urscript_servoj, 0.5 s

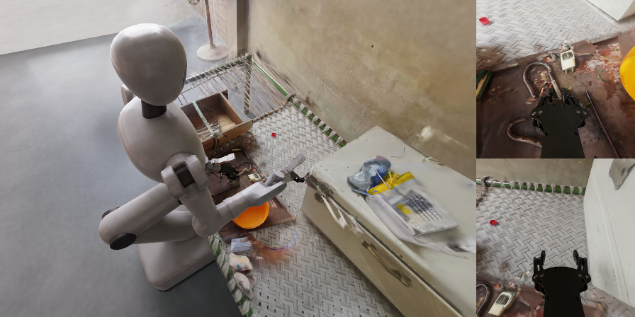R joints 7 9 -4 -86 4 38 7, 563 -230 150, 80 12 -58, 14 -99 0, 69. L joints 16 14 40 -88 -10 14 15, 330 12 21, 72 -33 -61, -42 -91 -1, 24. Camera -70 -630 1181, 32 51 -80, 85 -53 1
servoj([0.1135, 0.1612, -0.0739, -1.4945, 0.0783, 0.6546, 0.1270]) # right
rq_move(0) # right
servoj([0.2852, 0.2387, 0.6906, -1.5297, -0.1708, 0.2395, 0.2661]) # left
rq_move(166) # left

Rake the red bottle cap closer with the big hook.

servoj([0.3095, 0.2206, 0.6620, -1.5285, -0.1852, 0.2300, 0.3097]) # left
rq_move(191) # left
